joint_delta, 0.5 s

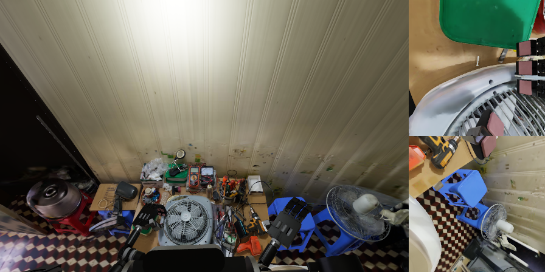R joints 95 -78 -132 -109 -91 86 63, 350 -470 397, 93 2 -37, 1 -100 -2, 117, tips -37 85 167, 68 210 227, 65 238 202, 64 257 170. L joints 69 80 130 48 146 -20 -9, 479 246 127, 14 -97 -21, -77 -24 59, 73, tips -26 -97 157, -12 -172 181, -17 -194 156, -19 -212 127. Camera -48 -41 1521, 69 -2 -73, -4 -100 -1

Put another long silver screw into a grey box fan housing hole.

Rt499500500i500500500m499500500r500500500 L513495495513503500502505t500500500i504495504m505495503r504495503
